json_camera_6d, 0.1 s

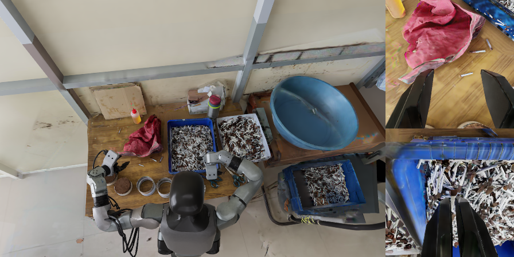R 77 165 1142, -4 23 97, -100 6 -6, 3. L -327 149 1077, 47 -30 83, 81 52 -27, 47. Camera 1166, 2 -48 -88
{"right": {"position": [0.077, 0.165, 1.142], "rotation": [0.072, 0.971, -0.228, -0.997, 0.060, -0.058], "gripper": 0.003}, "left": {"position": [-0.327, 0.149, 1.077], "rotation": [0.347, -0.803, -0.484, 0.812, 0.515, -0.274], "gripper": 0.047}}

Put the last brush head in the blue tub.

{"right": {"position": [0.069, 0.160, 1.158], "rotation": [0.022, 0.966, -0.257, -0.999, 0.014, -0.033], "gripper": 0.000}, "left": {"position": [-0.327, 0.149, 1.077], "rotation": [0.346, -0.803, -0.484, 0.812, 0.515, -0.274], "gripper": 0.047}}
